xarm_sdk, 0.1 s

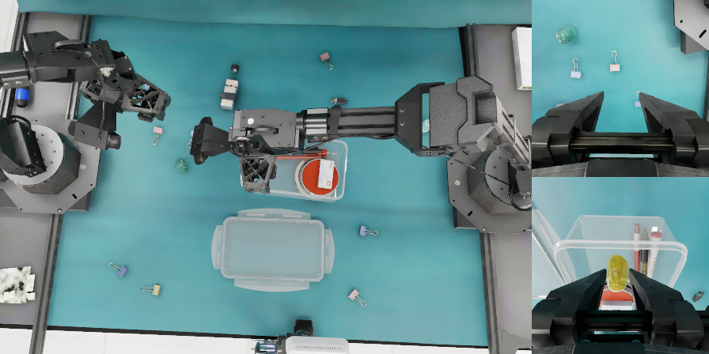R 15 6 61, -2 -20 -98, 100 -7 -1, 26. L 95 269 123, 0 1 -100, 26 97 1, 45. Camera -237 -1 969, 24 1 -97, 4 -100 0
right.set_servo_cartesian([15.1, 6.1, 61.0, -179.4, 11.6, 85.9])
right.set_gripper_position(352)
left.set_servo_cartesian([94.7, 268.5, 123.2, 179.4, -0.2, 165.1])
left.set_gripper_position(600)

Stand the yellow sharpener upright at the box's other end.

right.set_servo_cartesian([14.1, 3.3, 27.0, -179.4, 12.8, 86.1])
right.set_gripper_position(1)
left.set_servo_cartesian([94.7, 268.5, 123.4, 179.5, -0.3, 165.1])
left.set_gripper_position(613)
